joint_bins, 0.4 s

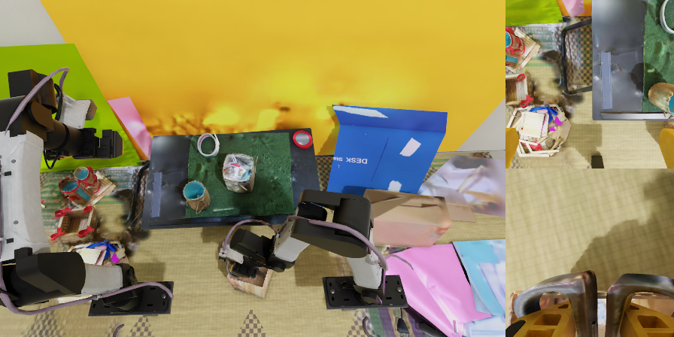R joints 71 115 35 21 -2 -2, 109 34 108, 13 51 -85, 96 -27 -2, 26. L joints 12 77 97 -85 7 10, 273 348 482, 44 -3 -90, 0 -100 3, 94. Camera -153 -20 1021, 56 0 -83, -2 -100 -1

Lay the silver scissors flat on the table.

128 106 127 126 126 128 0 128 128 128 128 128 128 255
